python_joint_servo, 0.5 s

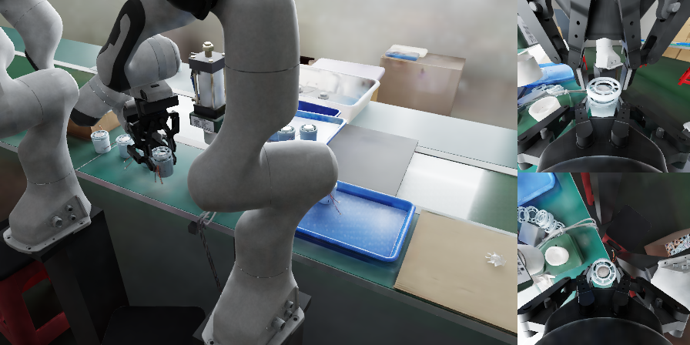R joints 40 5 24 -134 -3 131 136, 210 124 156, -5 -11 -99, -90 43 0, 52. L joints 88 40 -74 -165 -24 132 97, 213 126 105, -39 -84 -37, -91 42 0, 51. Camera -515 -587 744, 72 40 -57, 48 -88 -1
right.servo_j([0.704, 0.080, 0.419, -2.330, -0.047, 2.281, 2.382])
right.gripper.move(0.052)
left.servo_j([1.542, 0.690, -1.287, -2.875, -0.418, 2.312, 1.692])
left.gripper.move(0.051)

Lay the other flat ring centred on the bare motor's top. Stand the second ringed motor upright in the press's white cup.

right.servo_j([0.703, 0.093, 0.417, -2.337, -0.055, 2.299, 2.385])
right.gripper.move(0.012)
left.servo_j([1.542, 0.690, -1.286, -2.875, -0.418, 2.312, 1.692])
left.gripper.move(0.011)
